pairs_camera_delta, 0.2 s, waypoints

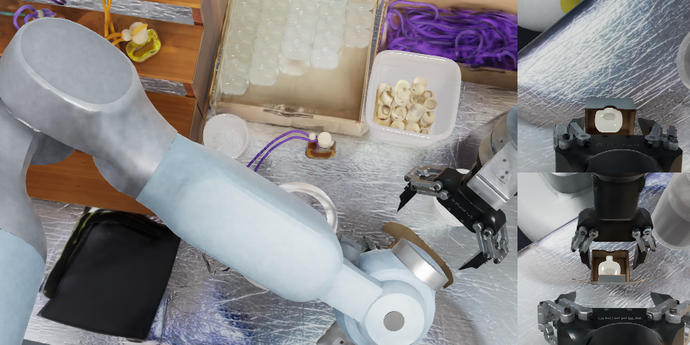R 216 86 950, -28 51 82, -71 -68 18, 103. L 179 133 988, 21 4 98, -71 -68 18, 76. Camera 1008, 0 -27 -96

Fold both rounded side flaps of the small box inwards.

R: position x=-2 y=+9 z=+14 rotation rx=-0.2 ry=+0.1 rz=+0.0 grip=+1 | L: position x=-3 y=+9 z=-1 rotation rx=+3.3 ry=+3.6 rz=-0.9 grip=+1
